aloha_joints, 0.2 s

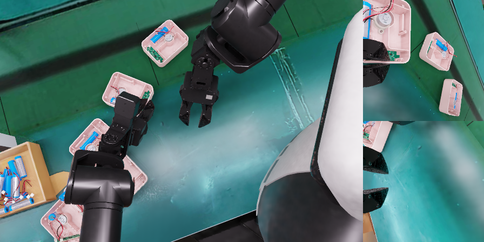R joints -75 -40 110 -117 155 -34 -35, 268 -13 114, -21 40 -89, -89 -45 1, 25. L joints -40 41 -74 -90 31 22 -24, 415 9 64, 18 -70 -70, -97 -25 0, 3. Camera 207 125 943, 11 -15 -98, -80 -60 0
[-0.694, 0.715, -1.284, -1.578, 0.549, 0.378, -0.411, 0.03, -1.316, -0.695, 1.920, -2.043, 2.698, -0.590, -0.617, 0.27]

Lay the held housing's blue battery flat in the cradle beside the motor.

[-0.675, 0.643, -1.240, -1.550, 0.609, 0.451, -0.289, 0.00, -1.316, -0.695, 1.920, -2.043, 2.698, -0.590, -0.617, 0.26]
